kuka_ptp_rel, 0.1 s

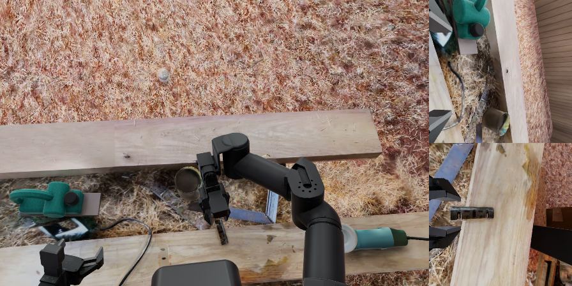R joints -70 -16 95 -62 -6 -54 94, 323 -50 90, -49 -9 -87, -19 98 0, 40. L joints 53 7 43 -159 21 48 -33, 256 330 198, 79 -22 -57, -26 -97 1, 107. Camera 46 -43 1264, 42 -1 -91, -7 -100 -2

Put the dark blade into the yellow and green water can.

R: PTP_REL {A1 0.27, A2 0.41, A3 0.06, A4 1.07, A5 0.43, A6 -0.63, A7 -0.18}
R: GRIP(39.8)
